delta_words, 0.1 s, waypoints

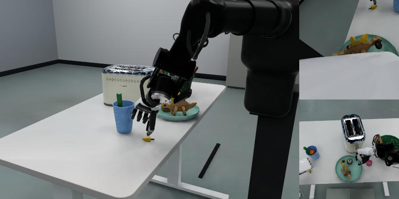R 139 317 1220, 7 62 -78, -93 32 17, 30, tips -45 122 184, -47 172 203, -49 123 148, -68 130 137, -88 137 128. L -5 412 902, 6 100 1, -9 -1 100, 33, tips 36 110 189, 39 179 200, 43 125 148, 65 130 141, 85 134 133. Camera 403, 0 31 95, 100 0 0

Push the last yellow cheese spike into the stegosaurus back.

R near 1 tipaway 0 open 6t500501500i500499500 L right 1 down 7 cw 1 open 6t500501500i500499500
